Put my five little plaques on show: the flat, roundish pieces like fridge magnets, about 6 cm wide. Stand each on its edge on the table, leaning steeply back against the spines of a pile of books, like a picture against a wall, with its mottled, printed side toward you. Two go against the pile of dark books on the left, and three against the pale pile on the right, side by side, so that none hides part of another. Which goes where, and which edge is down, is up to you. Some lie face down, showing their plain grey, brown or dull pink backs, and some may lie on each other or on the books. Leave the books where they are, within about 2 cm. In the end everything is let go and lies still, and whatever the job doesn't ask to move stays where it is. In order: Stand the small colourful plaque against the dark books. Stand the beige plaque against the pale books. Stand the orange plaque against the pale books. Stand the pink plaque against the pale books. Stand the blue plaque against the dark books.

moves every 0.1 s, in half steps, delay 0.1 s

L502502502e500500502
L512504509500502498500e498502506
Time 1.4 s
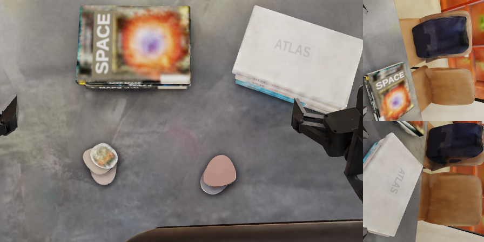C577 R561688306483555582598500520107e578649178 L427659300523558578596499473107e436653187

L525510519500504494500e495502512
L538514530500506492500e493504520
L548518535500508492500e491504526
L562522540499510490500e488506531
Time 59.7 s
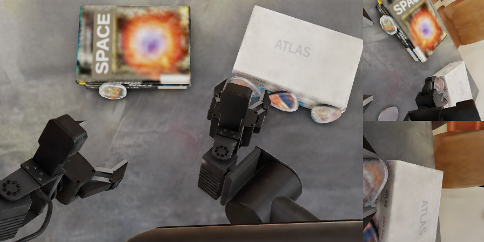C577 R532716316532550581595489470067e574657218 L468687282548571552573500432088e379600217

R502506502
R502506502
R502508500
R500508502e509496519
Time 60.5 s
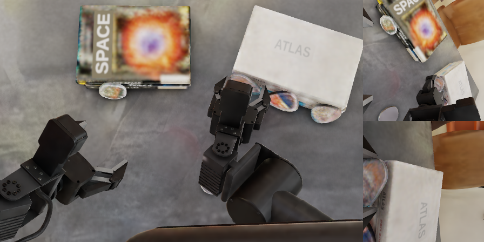C577 R532717318531550581595489470067e576657222 L468687282548571552573500432088e379600217

hold
hold
R500502500500498500514
R500502500500498500510
R500500500500500500507
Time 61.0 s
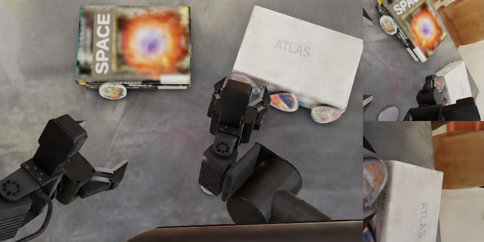C577 R532717318531550581595489470072e576657222 L468687282548571552573500432088e379600217

hold
hold
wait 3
R497498490
R493494480
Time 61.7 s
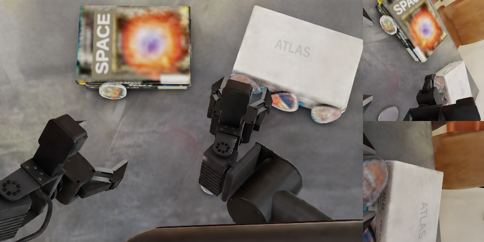C577 R532717317531550581595489470076e576657221 L468687282548571552573500432088e379600217

R486494461496494500500
R483496451494490500500
R479502443482480499500
R473508438472470500500
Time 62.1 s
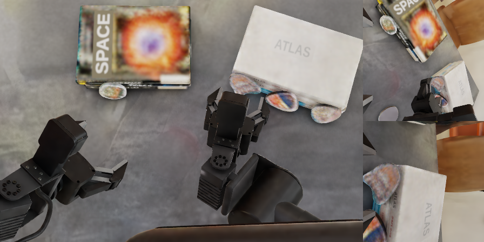C577 R529716310527554580596488475076e580656218 L468687282548571552573500432088e379600217

R475506440472464500500
R475506440470462500500
R475506440470462500506
R475502444472464500506
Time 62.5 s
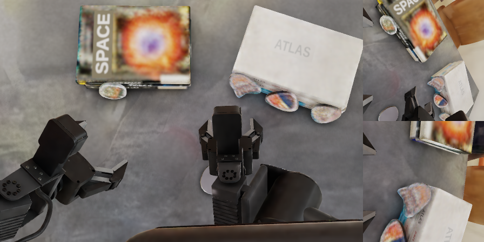C577 R523719297508571570599485503076e590654218 L468687282548571552573500432088e379600217

R475504444470464500506
R475506444470464500500
R477504449472464500500
R475504446472464500500
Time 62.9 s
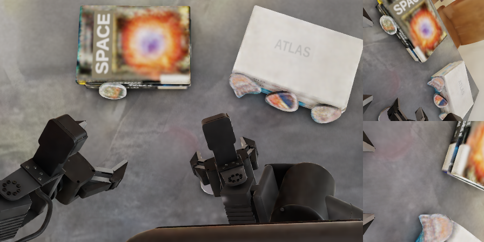C577 R518721284492585552594490532082e596651222 L468687282548571552573500432088e379600217

R479502455474468501500
R480502461478472501500
R488502473484480501505e493500514
R491504481488486499505e492502508
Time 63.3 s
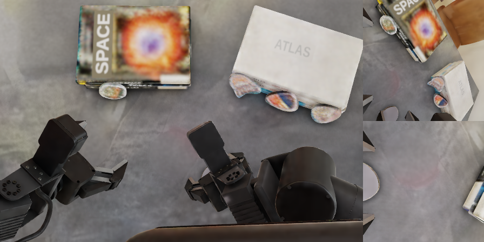C577 R514722274482593532585498553083e597649228 L468687282548571552573500432088e379600217

R494500492494494500500
hold
hold
hold
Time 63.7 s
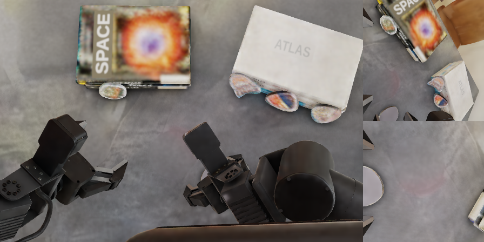C577 R513722272481594528582500557087e596649228 L468687282548571552573500432088e379600217

R500506502500500502495
R502512502500500502495
R506512502
R506512502500502498494
R506514504502502500495
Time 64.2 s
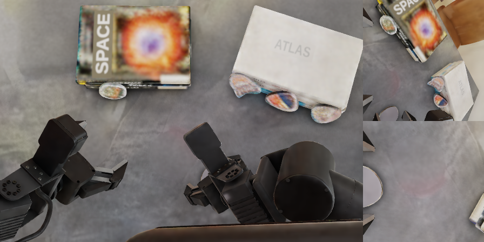C577 R513724273480594528582501557082e596649228 L468687282548571552573500432088e379600217

R504512502
R504514498
R502516498
R502514498
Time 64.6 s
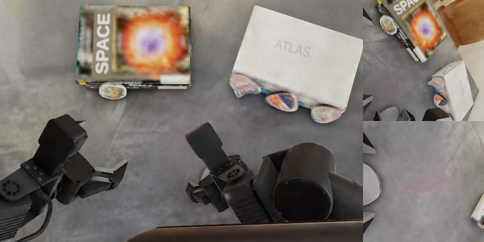C577 R514726273480594529583500556078e597649228 L468687282548571552573500432088e379600217

R500508498
R500506500
R498506500
R498508500
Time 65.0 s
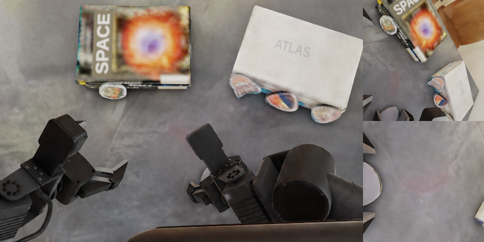C577 R514728273480594529583500556078e596649228 L468687282548571552573500432088e379600217

R498508500
R500500500
R500500500
hold
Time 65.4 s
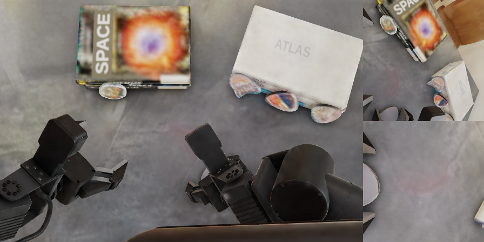C577 R513728274480594529583501556078e596650228 L468687282548571552573500432088e379600217

hold
R502494498
R502488498
R502490500500500500472
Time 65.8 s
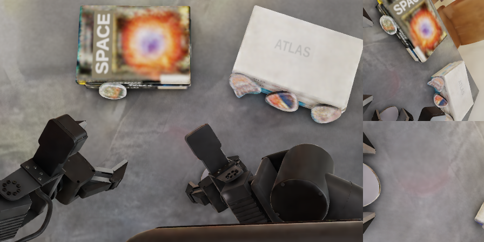C577 R513728273480594529583501556078e596650228 L468687282548571552573500432088e379600217

R502498500500500500472
R502500500500500500480
R502502500500500500490
R502502500500500500490
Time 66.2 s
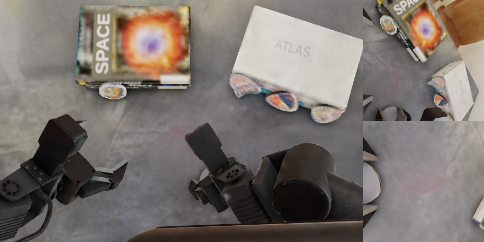C577 R513727273480594528583501556061e596649228 L468687282548571552573500432088e379600217

R502500500500500500490
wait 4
R500474500 L502502498506500498500
R498446500 L504504496510498497500
R479440511487496517490 L505512486514496493495
R467448518474492531490 L509514482519498491495
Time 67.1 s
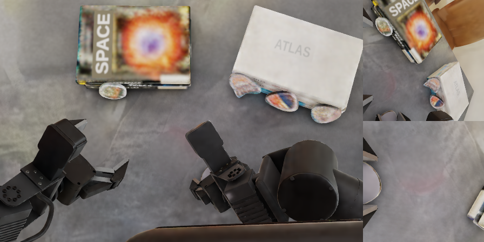C577 R512721272477594525582504557061e597649229 L468686283549566557574503433087e379601216

R468452536470492532490 L509520476517498489495
R464456536468492534490 L509518480517496489500
R462458538468492536490 L507518480519496491500
R460460534468492536490 L509516480519498489500
